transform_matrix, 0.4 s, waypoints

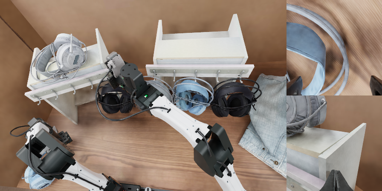R 434 259 394, 65 76 1, 76 -65 2, 0. L 173 582 63, -8 18 -98, 74 -65 -18, 77. Camera -9 -15 859, 53 20 -82, 11 -98 -17
right matrix: -0.020 0.757 0.653 0.434 0.004 -0.653 0.757 0.259 1.000 0.017 0.010 0.394; gripper: 0.000
left matrix: 0.671 0.737 -0.082 0.173 0.737 -0.652 0.177 0.582 0.077 -0.179 -0.981 0.063; gripper: 0.077

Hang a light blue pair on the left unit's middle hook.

right matrix: 0.028 0.754 0.656 0.439 0.045 -0.657 0.753 0.260 0.999 0.008 -0.052 0.364
left matrix: 0.663 0.745 -0.076 0.165 0.745 -0.645 0.172 0.588 0.079 -0.171 -0.982 0.037; gripper: 0.078
